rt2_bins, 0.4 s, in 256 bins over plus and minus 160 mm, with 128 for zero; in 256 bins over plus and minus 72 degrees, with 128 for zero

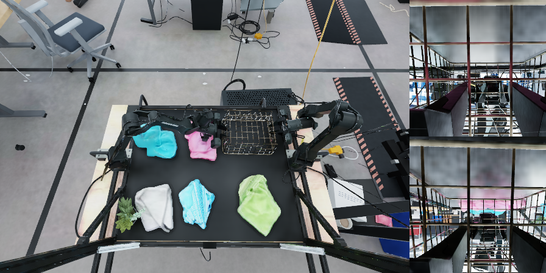R 183 -345 72, 1 91 -42, -100 0 0, 35. L 155 -102 76, 0 -88 -48, 100 -1 1, 35. Camera -247 14 910, 42 0 -91, 0 -100 0

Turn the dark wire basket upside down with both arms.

0 129 128 128 128 128 128 99 127 128 129 129 129 128 97
